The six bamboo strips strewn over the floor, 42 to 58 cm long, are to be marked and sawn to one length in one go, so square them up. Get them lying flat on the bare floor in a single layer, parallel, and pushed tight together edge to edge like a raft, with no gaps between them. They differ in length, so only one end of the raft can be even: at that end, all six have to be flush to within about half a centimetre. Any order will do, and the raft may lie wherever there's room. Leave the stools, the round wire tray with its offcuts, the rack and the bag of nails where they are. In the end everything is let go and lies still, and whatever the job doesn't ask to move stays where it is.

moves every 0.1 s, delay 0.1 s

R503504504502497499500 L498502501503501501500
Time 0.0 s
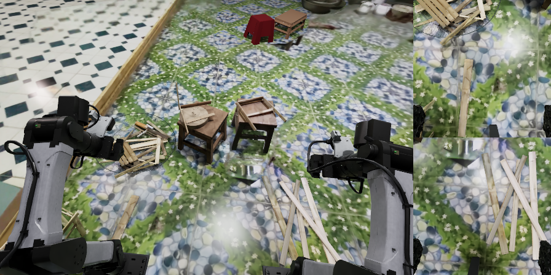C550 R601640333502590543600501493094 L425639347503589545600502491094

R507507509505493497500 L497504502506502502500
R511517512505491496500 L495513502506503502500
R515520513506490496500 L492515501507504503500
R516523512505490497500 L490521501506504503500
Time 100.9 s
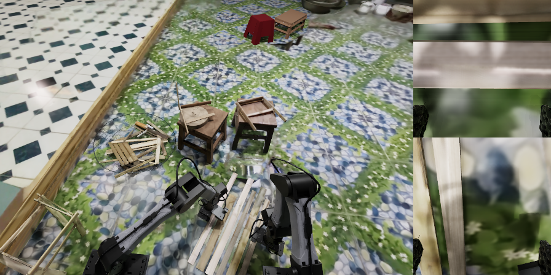C550 R580766305501600500589499454094 L514786350501600501454501411089

R503494501
R502494504
R502495504
R502495504
R502494504
R502494504
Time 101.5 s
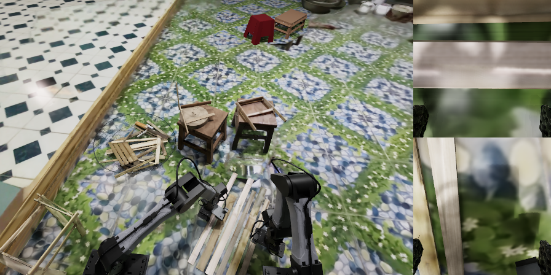C550 R581766304501600499589499454094 L514786350501600501454501411089

R502495505
R501498504
R500499502
hold
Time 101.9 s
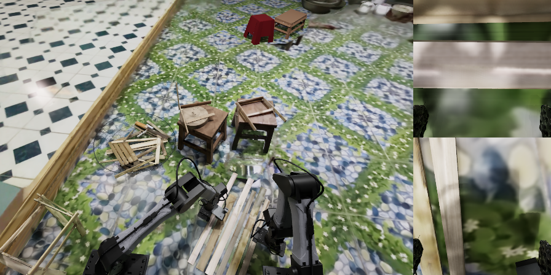C550 R581765305501600500588500453094 L514786350501600501454501411089

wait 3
L502502495499499501500
L503504491498498502500
L506504487498498503500
L505504484497497504500
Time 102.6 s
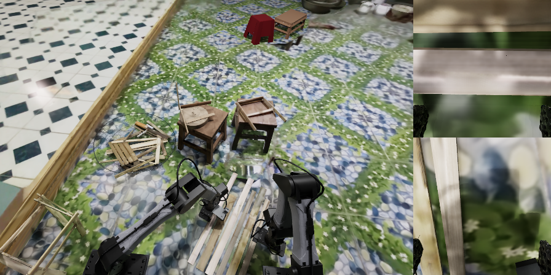C550 R581765305501600501589500454094 L516786350501600502454502411089

L505504483496497504500
L504504484496497504500
L504504484496498504500
L506505483496498504500
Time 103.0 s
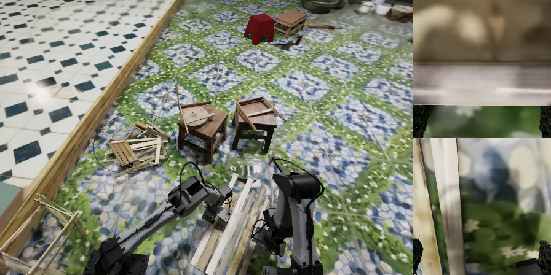C550 R581765305501600501589500454094 L520786348500600501455501411089

L508504483497499503500
L509504483497499502500
L509504484497499501500
L509503486497499501500
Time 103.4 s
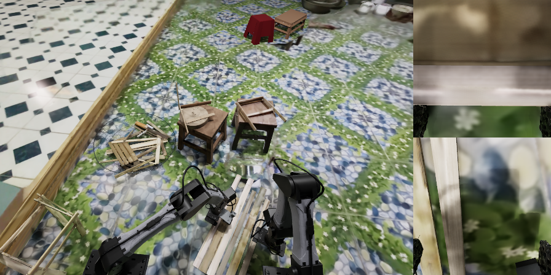C550 R581765305501600501589500454094 L524786346499600501454501411089

L509503487
L510502488
L511502487
L510502487
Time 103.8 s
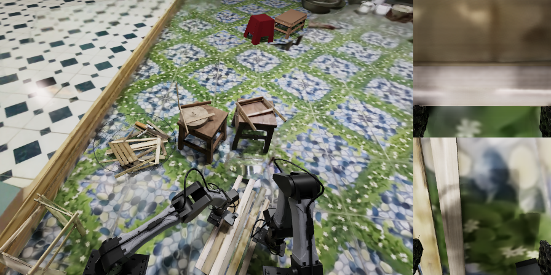C550 R581765305501600501589500454094 L527786344498600502454500411089

L509502487
L509503486
L510501488498499499500
L511500489498500498500
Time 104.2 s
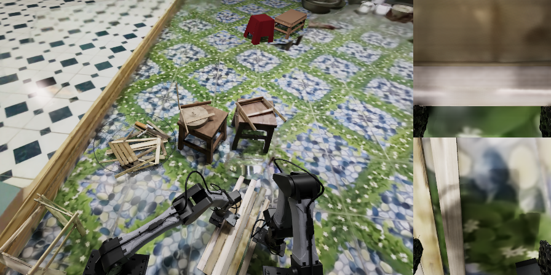C550 R581765305501600501589500454094 L529786344497600502454500411089

L512499491498500497500
L514498493499500496500
L515498494499500496500
L514498495499500496500
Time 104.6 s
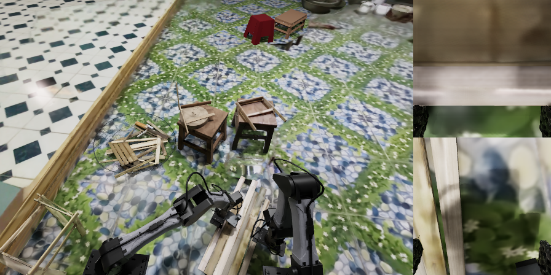C550 R581765305501600501589500454094 L530786343497600502454501411089

L513498495499500496500
L511499495499500497500
L510499495499500497500
L510499495499500497500
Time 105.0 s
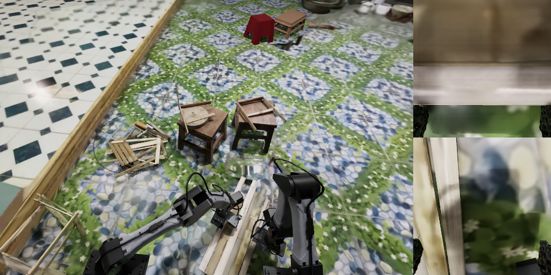C550 R581765305501600501589500454094 L531786343498600502454501411089

L510499495499500497500
L509499495499500497500
L508500496499500497500
L505500497
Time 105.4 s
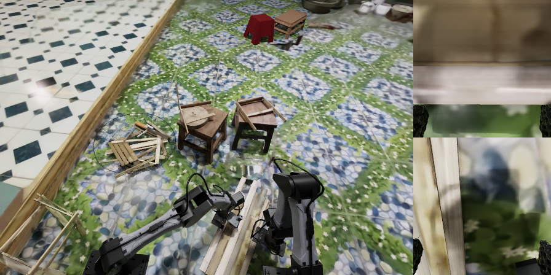C550 R581765305501600501589500454094 L532785342498600502454501411089

L503500497
L503500497
L503500498
L502500498
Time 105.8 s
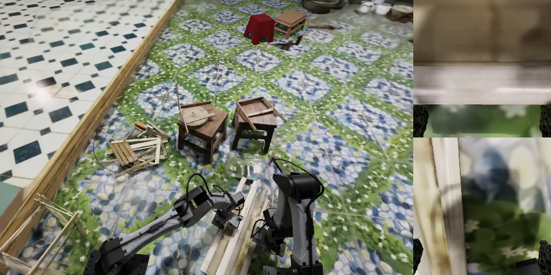C550 R581765305501600501589500454094 L532785341499600502454501411089

hold
hold
hold
hold
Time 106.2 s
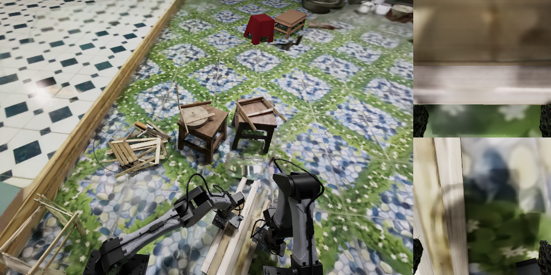C550 R581765305501600501589500454094 L533785341500600501454501411089

hold
L501497503501500499500
L502494506501501498500
L502487510502501497500
L503480514503501497500
L502472516503501497500
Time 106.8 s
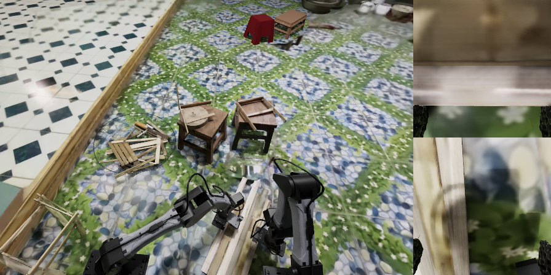C550 R581765305501600501589500454094 L533786341502600501454502411089

L502466518503500497500
L500459519503500498500
L499454522504500499500
L502448529507500496500
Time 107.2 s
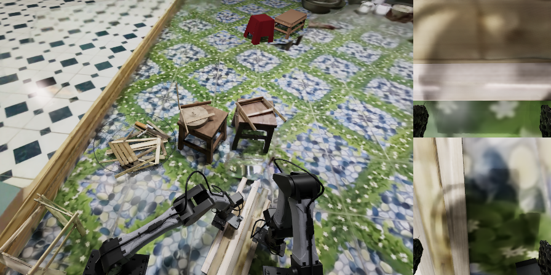C550 R581765305501600501589500454094 L533782339505600499453502412089

L503445534511501493500
L493447533511501493500
L484450533511500493500
L472459527509500497500
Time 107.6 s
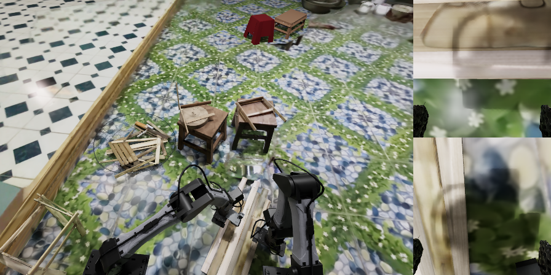C550 R581765305501600501589500454094 L533772341510599502452507412089

L463468522508500500500
L459476515506500502500
L457481510504500504500
L460482510504499505500
